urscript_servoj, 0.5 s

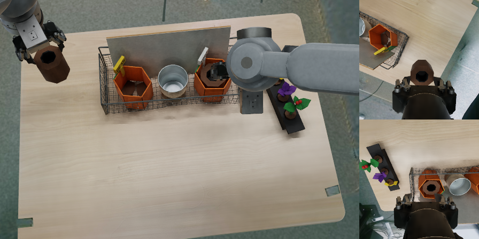R joints 14 57 -80 98 -41 8 -60, 525 -123 151, 38 -1 -92, 6 100 1, 65. L joints -41 -65 128 -68 -6 -31 34, 598 300 181, 8 4 -100, -39 92 1, 64. Camera 100 46 1077, 33 -4 -94, -11 -99 0
servoj([0.2500, 0.9867, -1.3923, 1.7078, -0.7219, 0.1372, -1.0516]) # right
rq_move(93) # right
servoj([-0.7071, -1.1378, 2.2308, -1.1830, -0.1102, -0.5494, 0.6000]) # left
rq_move(95) # left

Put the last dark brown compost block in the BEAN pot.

servoj([0.2210, 0.7741, -1.5064, 1.9833, -1.0346, -0.0343, -0.9935]) # right
rq_move(96) # right
servoj([-0.7702, -1.1627, 2.1541, -1.2754, -0.0375, -0.6088, 0.6163]) # left
rq_move(154) # left
